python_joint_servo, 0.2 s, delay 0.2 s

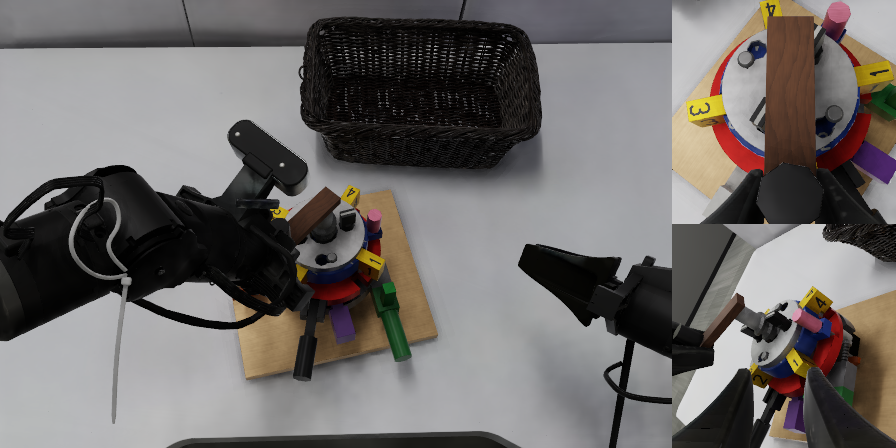R joints -14 63 -18 91 64 -77, 235 -173 207, 58 77 -26, 40 -54 -74, 24. L joints -45 82 -56 7 38 -3, 263 56 174, 39 -35 -85, -67 -74 -1, 20. Camera -9 9 698, 50 -1 -87, -1 -100 1
right.servo_j([-0.250, 1.092, -0.312, 1.596, 1.115, -1.339])
right.gripper.move(0.024)
left.servo_j([-0.780, 1.427, -0.986, 0.118, 0.667, -0.056])
left.gripper.move(0.020)

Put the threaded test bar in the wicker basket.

left.servo_j([-0.779, 1.408, -0.996, 0.105, 0.675, -0.046])
left.gripper.move(0.000)
